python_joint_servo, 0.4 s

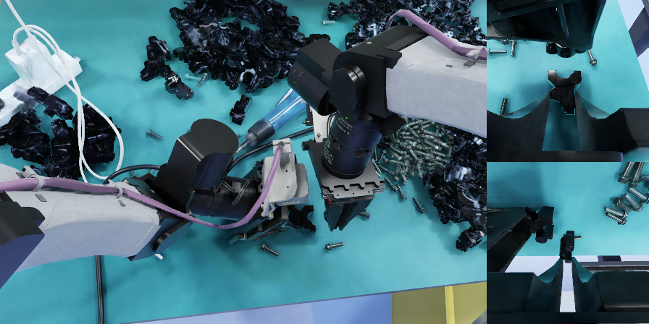R joints 27 102 69 -67 -4 26, 201 -175 58, -18 -1 -98, 2 -100 1, 11. L joints -50 118 53 37 42 19, 223 -120 23, -9 -93 -35, -100 9 1, 32. Camera 54 11 562, 44 -12 -89, -11 -99 7
right.servo_j([0.471, 1.778, 1.207, -1.172, -0.070, 0.448])
right.gripper.move(0.011)
left.servo_j([-0.874, 2.067, 0.930, 0.651, 0.732, 0.326])
left.gripper.move(0.032)

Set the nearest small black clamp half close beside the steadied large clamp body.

right.servo_j([0.493, 1.838, 1.189, -1.069, -0.105, 0.431])
right.gripper.move(0.000)
left.gripper.move(0.000)
